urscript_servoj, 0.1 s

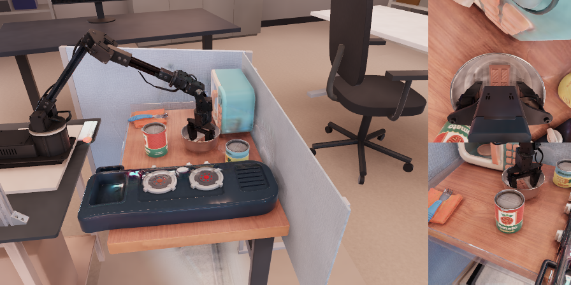R joints -3 40 -15 4 61 -50, 423 -15 24, 3 4 -100, 70 -71 -1, 54. Camera 348 -822 537, 12 83 -55, 99 -14 0
servoj([-0.0467, 0.7014, -0.2546, 0.0669, 1.0685, -0.8729])
rq_move(7)

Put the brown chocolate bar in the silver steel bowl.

servoj([-0.0474, 0.6375, -0.2997, 0.0619, 1.1836, -0.8657])
rq_move(1)
